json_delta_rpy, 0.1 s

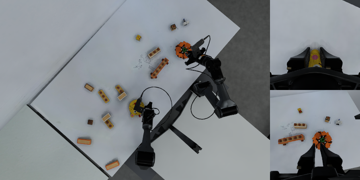R 222 -374 169, 56 -9 -82, -16 -99 0, 15. L 165 74 16, -2 1 -100, -33 94 1, 25. Camera 284 52 1340, 3 -3 -100, -75 -66 0

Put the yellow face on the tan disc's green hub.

{"right": {"grip": 0.18}, "left": {"grip": 0.00}}
